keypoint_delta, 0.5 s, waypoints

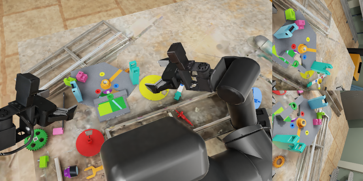R 52 608 438, -77 49 41, 45 -2 89, 107. L -231 574 315, 41 58 71, 87 -1 -49, 107. Camera 877, 0 86 52, 100 0 0

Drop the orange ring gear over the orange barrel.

R497444500516514455476517472 L503475501508501485518498501
